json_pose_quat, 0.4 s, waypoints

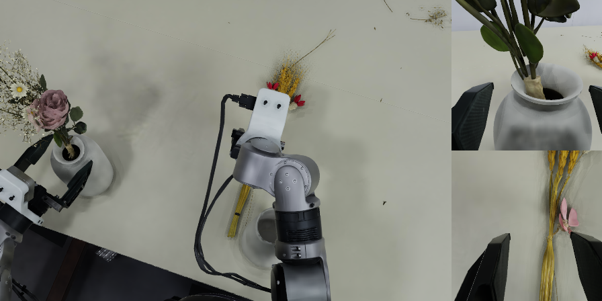R 379 54 76, 49 14 -86, 8 -99 -12, 41. L 252 306 129, 97 -26 -3, -26 -97 0, 69. Camera 89 5 926, 29 10 -95, 32 -95 0
{"right": {"position": [0.379, 0.054, 0.076], "rotation": [0.069, -0.964, -0.023, -0.256], "gripper": 0.041}, "left": {"position": [0.252, 0.306, 0.129], "rotation": [0.093, 0.711, -0.093, 0.691], "gripper": 0.069}}

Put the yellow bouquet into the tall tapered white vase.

{"right": {"position": [0.375, 0.051, 0.063], "rotation": [0.038, -0.976, 0.006, -0.215]}, "left": {"gripper": 0.070}}
